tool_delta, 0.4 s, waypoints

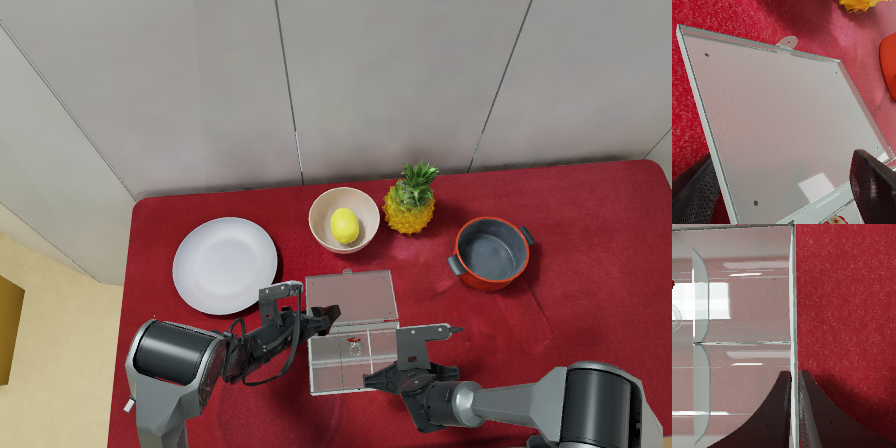R 106 984 194, -4 92 39, 100 1 8, 2. L -51 982 299, 62 58 53, 72 -69 -10, 71. Camera 1024, -2 89 45, 100 2 0

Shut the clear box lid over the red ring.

R499500501500500499498 L527515496496497522501
